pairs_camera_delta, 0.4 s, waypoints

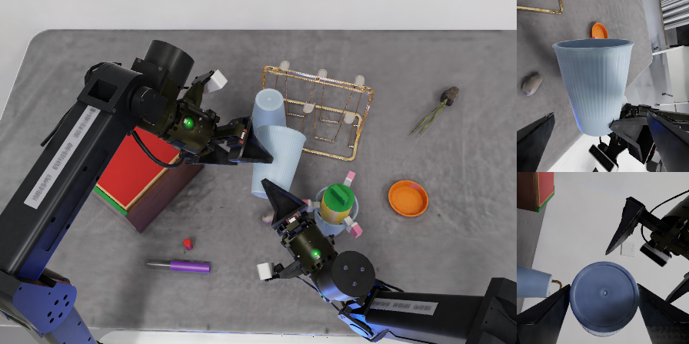R 21 28 691, -55 -79 26, -13 -23 -96, 62. L -15 -19 661, 75 36 55, 59 -1 -81, 90. Camera 864, -3 -44 -90

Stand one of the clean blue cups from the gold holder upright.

R: position x=-2 y=+0 z=-7 rotation rx=+4.0 ry=+1.2 rz=-0.6 grip=-41 | L: position x=+0 y=+0 z=+0 rotation rx=-0.1 ry=+0.0 rz=+0.0 grip=+1
